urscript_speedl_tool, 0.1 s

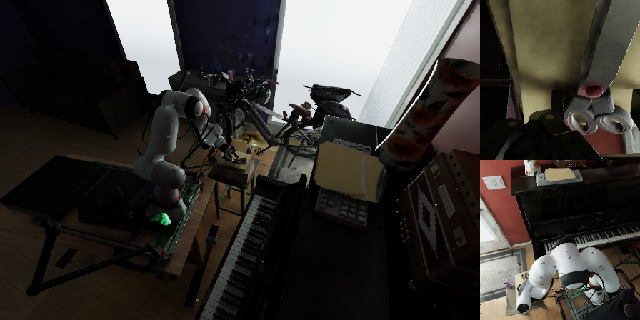R -30 1060 1090, 64 74 -21, 31 0 95, 53. Camera 1102, 0 70 71, 100 0 0

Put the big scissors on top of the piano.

speedl(in_tool([0.000, 0.000, 0.000, 0.00, 0.00, 0.00]), a=5)
rq_move(102)
